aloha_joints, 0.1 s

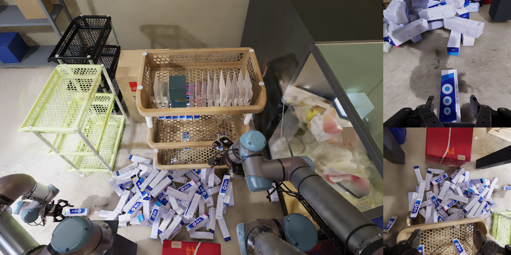R joints 97 -111 145 -133 -76 10, 284 -152 118, 12 25 -96, 0 97 25, 88. L joints 148 7 67 -132 -114 -24, 238 809 -509, 9 -62 -78, -100 -3 -9, 65. Camera -114 -22 1028, 56 0 -83, -1 -100 -1
[2.576, 0.126, 1.165, -2.307, -1.995, -0.424, 0.74, 1.701, -1.935, 2.529, -2.314, -1.334, 0.167, 1.00]

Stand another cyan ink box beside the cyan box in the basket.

[2.555, 0.140, 1.157, -2.312, -1.977, -0.464, 0.74, 1.701, -1.935, 2.529, -2.314, -1.334, 0.167, 1.00]
